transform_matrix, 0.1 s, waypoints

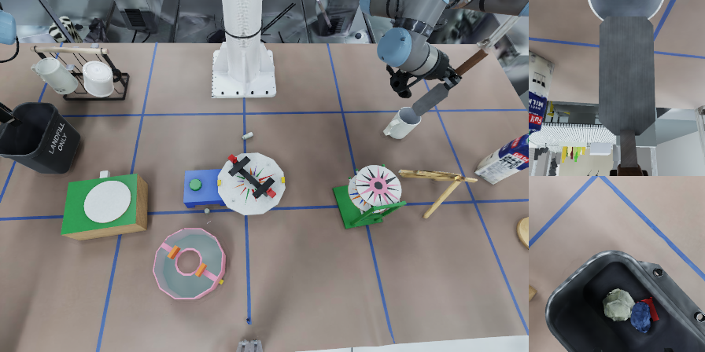R 368 -652 216, 0 0 -100, -72 -70 0, 55. L 300 626 278, -13 89 -44, -99 -15 -1, 21. Camera 852 -1 823, -41 6 -91, 6 100 4
right matrix: 0.696 -0.718 0.001 0.368 -0.718 -0.696 0.000 -0.652 0.001 0.000 -1.000 0.216; gripper: 0.055
left matrix: 0.074 -0.988 -0.135 0.300 -0.433 -0.154 0.888 0.626 -0.898 -0.008 -0.439 0.278; gripper: 0.021

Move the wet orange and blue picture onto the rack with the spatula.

right matrix: 0.693 -0.721 0.002 0.368 -0.721 -0.693 -0.003 -0.652 0.004 0.000 -1.000 0.216; gripper: 0.056
left matrix: 0.071 -0.988 -0.138 0.300 -0.431 -0.155 0.889 0.624 -0.900 -0.003 -0.437 0.266; gripper: 0.000
